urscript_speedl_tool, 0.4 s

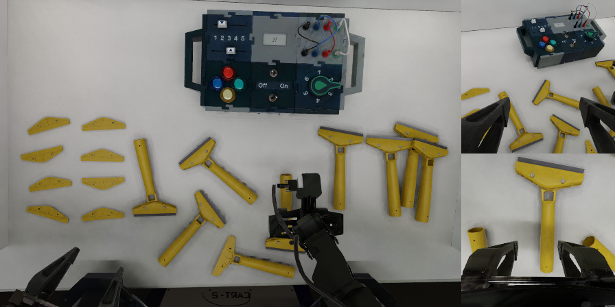R 147 801 -208, 0 100 -1, -100 0 -2, 55. L -209 516 -214, 36 56 75, 93 -13 -35, 71. Camera 875, -1 100 -8, 100 1 0

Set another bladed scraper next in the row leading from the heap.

speedl(in_tool([0.025, 0.029, 0.019, 0.00, 0.00, 0.00]), a=5) # right
rq_move(55) # right
speedl(in_tool([0.000, 0.000, 0.000, 0.00, 0.00, 0.00]), a=5) # left
rq_move(0) # left
